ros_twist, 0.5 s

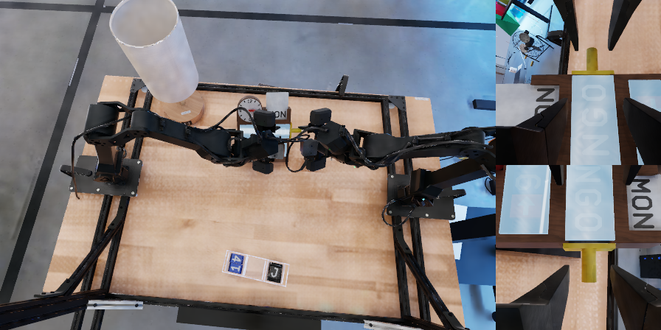R 149 -110 129, 56 57 -60, 70 7 71, 31. L 130 -32 143, 61 -57 -55, -70 -6 -71, 44. Camera -241 29 905, 34 2 -94, 7 -100 0

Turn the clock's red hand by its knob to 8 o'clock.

right_twist: {linear: {x: 0.000, y: 0.000, z: 0.000}, angular: {x: 0.00, y: 0.00, z: 0.00}}
right_gripper: {position: 0.032}
left_twist: {linear: {x: 0.050, y: 0.116, z: 0.090}, angular: {x: 0.20, y: 0.02, z: 0.20}}
left_gripper: {position: 0.046}
